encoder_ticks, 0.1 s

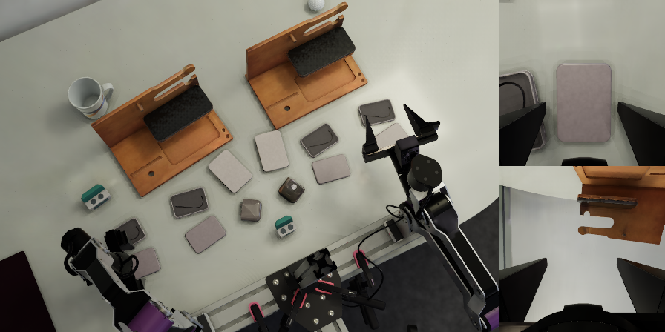R joints 3 2 2 -7 13 -4, 234 -321 187, 98 -17 -14, 16 98 -11, 89. L joints 24 95 41 -44 13 -59, 205 339 19, -1 -24 -97, -100 9 -1, 77. Camera -22 148 1407, 23 -11 -97, -44 -90 0
2085,2075,2076,1969,2198,1997,89,2316,3125,2513,1553,2194,1373,77

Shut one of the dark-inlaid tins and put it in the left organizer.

2085,2075,2076,1969,2198,1997,89,2313,3142,2500,1580,2199,1365,70
